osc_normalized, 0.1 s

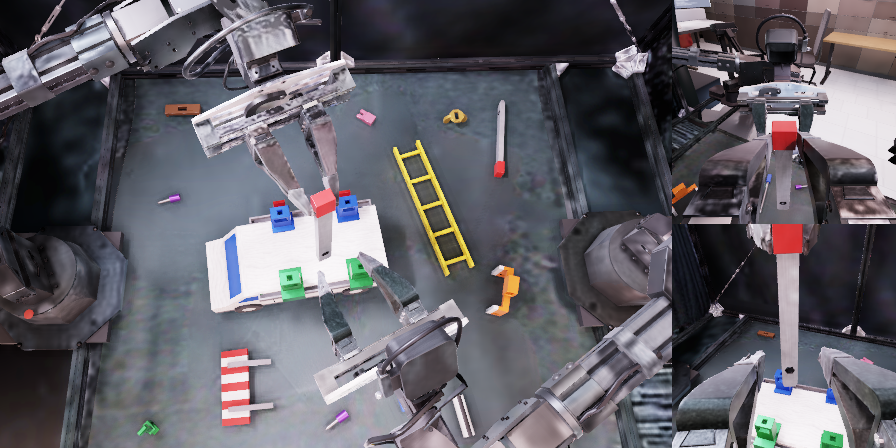R -67 12 334, 90 43 -7, 42 -90 -4, 38. L -15 34 406, -89 -41 -20, -42 90 5, 20. Camera -188 29 822, 34 -2 -94, -3 -100 1

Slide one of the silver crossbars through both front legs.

[0.001, 0.001, 0.002, 0.000, 0.000, 0.000, -0.97, -0.036, 0.010, -0.007, 0.030, -0.095, -0.006, 1.00]
